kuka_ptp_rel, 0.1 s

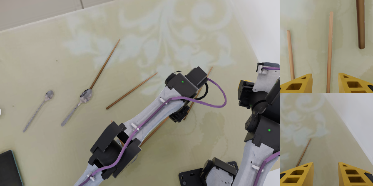R joints -40 54 53 -45 -14 -14, 236 -373 223, 68 -25 -69, -34 -94 1, 27. L joints -57 136 118 -75 0 -3, 239 -148 46, -4 4 -100, -81 -58 1, 27. Camera 51 -4 1060, 26 -5 -96, -20 -98 0

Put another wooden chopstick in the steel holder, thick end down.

R: PTP_REL {A1 -0.06, A2 0.03, A3 -0.01, A4 -0.01, A5 -0.09, A6 0.02}
R: GRIP(28.1)
L: GRIP(25.6)
